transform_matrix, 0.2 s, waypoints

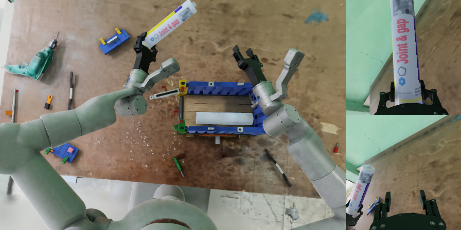R 596 -140 305, 84 42 -35, 17 -81 -56, 55. L 611 173 235, 96 -3 -29, -25 -60 -76, 45. Camera 265 32 1150, 12 2 -99, 16 -99 0
right matrix: 0.516 0.170 0.840 0.596 -0.414 -0.809 0.418 -0.140 0.750 -0.563 -0.347 0.305; gripper: 0.055
left matrix: 0.157 -0.248 0.956 0.611 -0.796 -0.604 -0.026 0.173 0.584 -0.757 -0.292 0.235; gripper: 0.045

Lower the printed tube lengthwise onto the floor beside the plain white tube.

right matrix: 0.524 0.144 0.839 0.612 -0.485 -0.760 0.433 -0.108 0.700 -0.634 -0.328 0.316
left matrix: 0.091 -0.188 0.978 0.609 -0.827 -0.562 -0.031 0.168 0.555 -0.806 -0.207 0.241; gripper: 0.001
